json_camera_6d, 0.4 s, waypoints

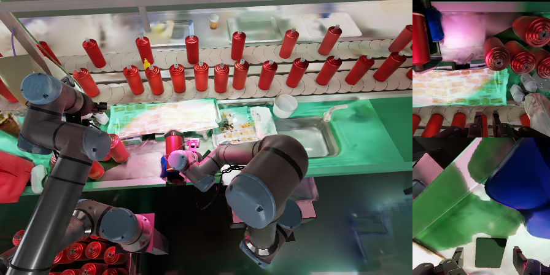R -11 112 1150, 33 8 94, -80 -50 33, 67. L -408 -100 838, -3 5 100, -100 5 -4, 16. Camera 1072, -1 -52 -86
{"right": {"position": [-0.011, 0.112, 1.150], "rotation": [-0.495, 0.863, 0.103, -0.803, -0.500, 0.326], "gripper": 0.067}, "left": {"position": [-0.408, -0.100, 0.838], "rotation": [0.049, 0.998, -0.051, -0.998, 0.047, -0.037], "gripper": 0.016}}

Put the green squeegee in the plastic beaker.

{"right": {"position": [-0.008, 0.116, 1.166], "rotation": [-0.524, 0.838, 0.153, -0.769, -0.542, 0.339], "gripper": 0.068}, "left": {"position": [-0.408, -0.100, 0.838], "rotation": [0.049, 0.998, -0.051, -0.998, 0.047, -0.037], "gripper": 0.000}}
